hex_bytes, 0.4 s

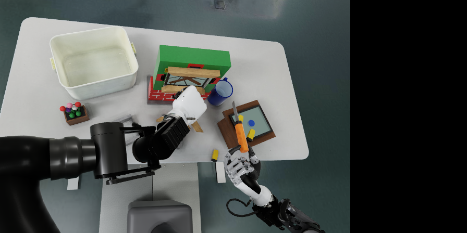R 296 518 102, -2 -13 99, -100 8 -1, 17, tips -63 125 174, -72 165 192, -67 123 143, -86 121 132, -107 126 124. L 159 591 214, 17 98 11, 74 -20 65, 19, tips 31 116 190, 33 173 200, 40 128 150, 61 130 141, 82 136 135. Camera 748, 19 93 31, 98 -20 0

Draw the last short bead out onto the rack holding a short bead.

800800800800800800FFF80080080080080080080080080080080080080080080081E68E8B680059554AFFF800800800800800800800800800800800800800800800
